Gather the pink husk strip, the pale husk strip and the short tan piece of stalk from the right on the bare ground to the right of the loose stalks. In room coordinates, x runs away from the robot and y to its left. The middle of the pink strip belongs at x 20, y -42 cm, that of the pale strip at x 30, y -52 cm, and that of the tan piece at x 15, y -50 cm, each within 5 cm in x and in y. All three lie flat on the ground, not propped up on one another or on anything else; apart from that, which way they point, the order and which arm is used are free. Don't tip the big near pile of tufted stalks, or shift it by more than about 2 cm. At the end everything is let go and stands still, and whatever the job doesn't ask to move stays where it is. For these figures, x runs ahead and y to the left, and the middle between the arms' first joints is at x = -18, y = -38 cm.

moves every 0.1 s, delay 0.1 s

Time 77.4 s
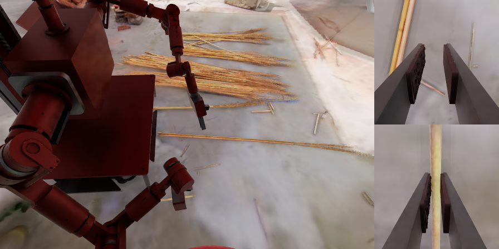C551 R490725337506600507531505405009e444671285 L518709411526590465517461410017e481607495

R493492537504469502500
R493495537504469502500
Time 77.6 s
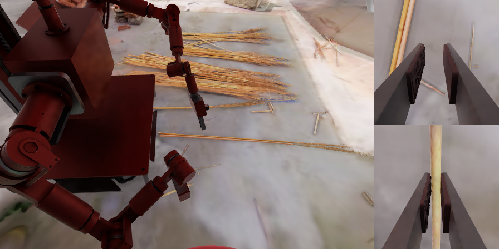C551 R488724343503600510548507413009e447670287 L518709411526590465517461410017e481607495

R493498537504468502500
R493501537503468503500
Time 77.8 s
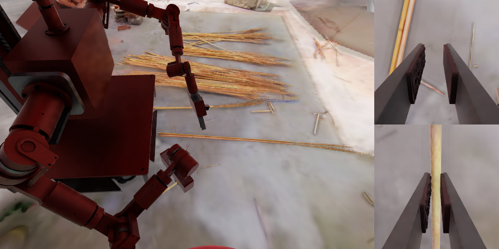C551 R487723351498599513568510428009e451669291 L518709411526590465517461410017e481607495

R493504538502468504500
R492506538503468504500
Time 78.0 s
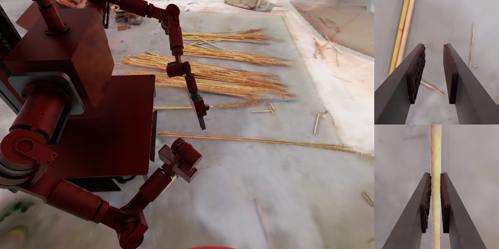C551 R485724359492599513584514447009e455667297 L518709411526590465517461410017e481607495

R492511539502469504500
R492516541501469504500
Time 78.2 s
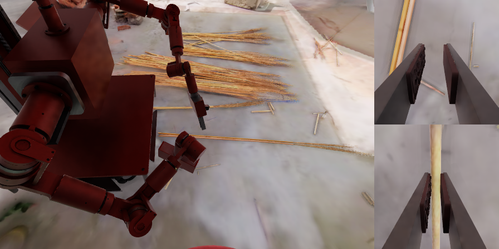C551 R484727368485598512594518469009e459664304 L518709411526590465517461410017e481607495

R494518533501480502500
R495519524501491501500
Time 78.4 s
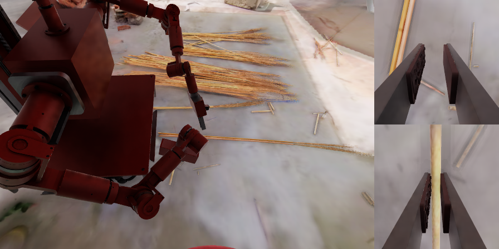C551 R482731377482598510597520487009e460662313 L518709411526590465517461410017e481607495

R497516514500496501500
R499511507
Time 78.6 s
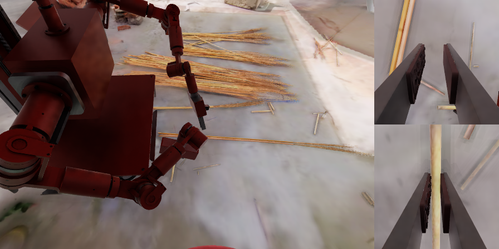C551 R482734379480598509597521489009e460662315 L518709411526590465517461410017e481607495

R499506504500500500515
R499502501500500500515e495504503
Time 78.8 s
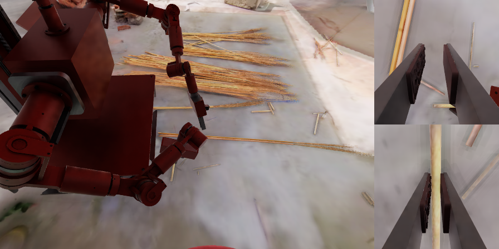C551 R482735380481598510597520489018e460662317 L518709411526590465517461410017e481607495

R500501500500500500505e495503502
hold
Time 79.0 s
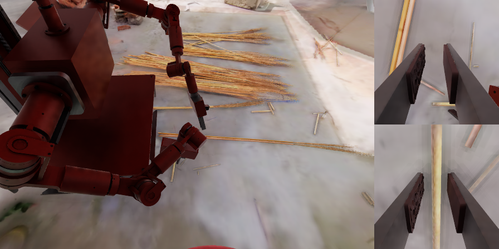C551 R482736380481598509597520489023e459663317 L518709411526590465517461410017e481607495

hold
hold
